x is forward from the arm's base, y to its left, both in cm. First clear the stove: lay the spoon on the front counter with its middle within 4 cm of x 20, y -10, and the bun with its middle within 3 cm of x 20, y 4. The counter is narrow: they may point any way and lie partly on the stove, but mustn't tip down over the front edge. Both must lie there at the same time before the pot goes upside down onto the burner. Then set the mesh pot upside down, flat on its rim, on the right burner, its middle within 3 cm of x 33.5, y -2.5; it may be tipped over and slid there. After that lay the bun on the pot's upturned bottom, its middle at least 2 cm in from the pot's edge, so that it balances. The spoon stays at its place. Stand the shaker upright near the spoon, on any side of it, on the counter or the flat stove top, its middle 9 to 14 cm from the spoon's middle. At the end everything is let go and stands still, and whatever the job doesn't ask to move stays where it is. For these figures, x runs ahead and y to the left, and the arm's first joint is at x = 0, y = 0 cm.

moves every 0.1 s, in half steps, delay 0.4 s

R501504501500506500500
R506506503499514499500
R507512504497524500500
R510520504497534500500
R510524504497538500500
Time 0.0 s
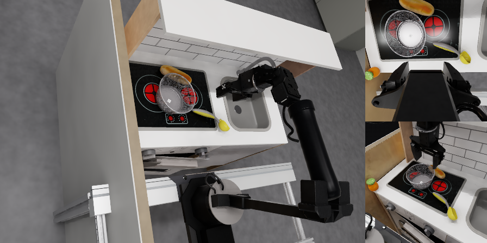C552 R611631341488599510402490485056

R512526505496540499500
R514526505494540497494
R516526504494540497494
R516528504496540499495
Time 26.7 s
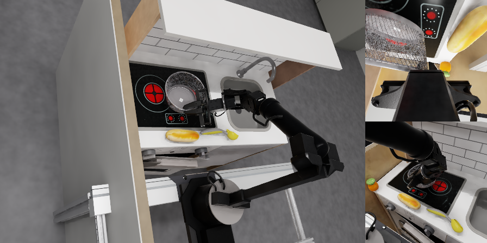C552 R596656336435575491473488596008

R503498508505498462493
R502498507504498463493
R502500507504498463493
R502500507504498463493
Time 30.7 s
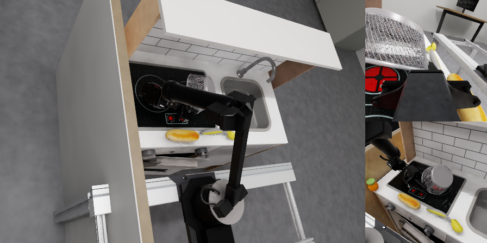C552 R610663341599513492504527596008

hold
hold
hold
R494504500503500503500
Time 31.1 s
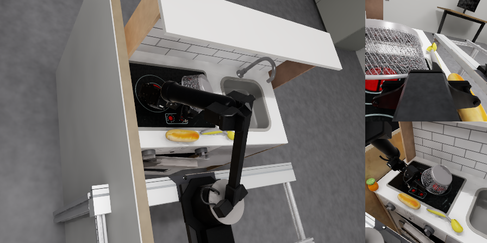C552 R610663341599512494503526597019

R490506499507502507500
R479512497516504515500
R469518498522504523500
R462522497524506527500
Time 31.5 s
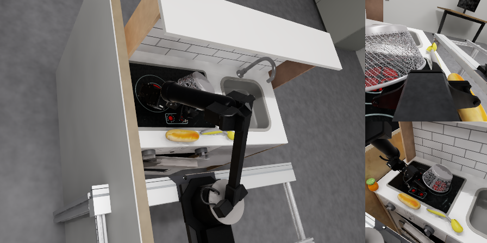C552 R609663341599513494503525597019

R464518497521506525500
R476512497515502516500
R480508495509502514500
R479506497505502515500
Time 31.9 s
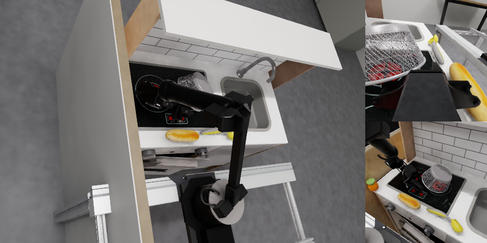C552 R605666341597524493504512599019

R480502498505502515500
R482502499505502513500
R484502499505502510500
R484502496503502511500
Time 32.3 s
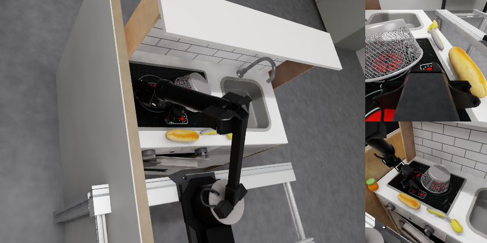C552 R601669340594533494504505600019

R481500497502502513500
R486500498502500510500
R493500499
R496500499
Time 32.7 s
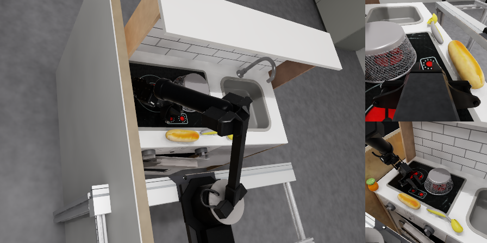C552 R598669340592539494505503600019

hold
hold
hold
hold
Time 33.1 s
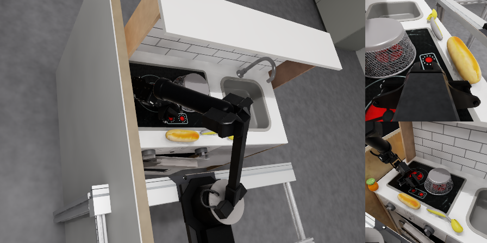C552 R596669340590542495504502600019

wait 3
R503492494500498506500
R505484488502496510500
R513466474504492520500
R518454462504488528500
R525452455507486534534
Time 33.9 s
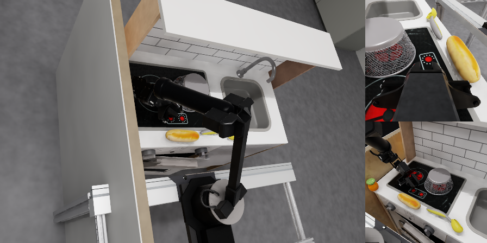C552 R596669340589545496504501600019

R526458451509486535534
R524478457505490527523
R518492468505492518507
R517502472502494513500
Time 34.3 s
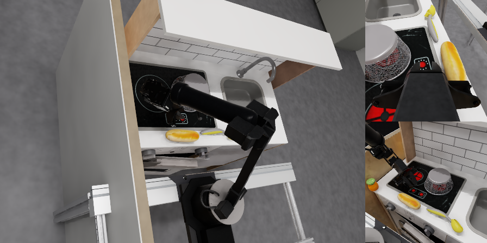C552 R599662334579562504498497600032

R513502477500494508500
R511500483500496508500
R509502487
R509502487499498504500
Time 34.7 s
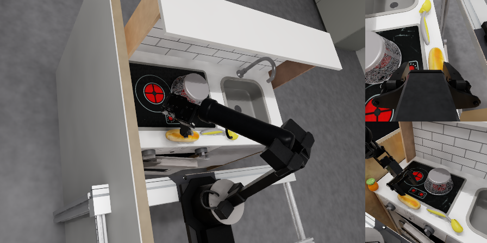C552 R602659328568572511492493599055

R511506485500496506500
R511506485500496506500
R509504487
R505502491
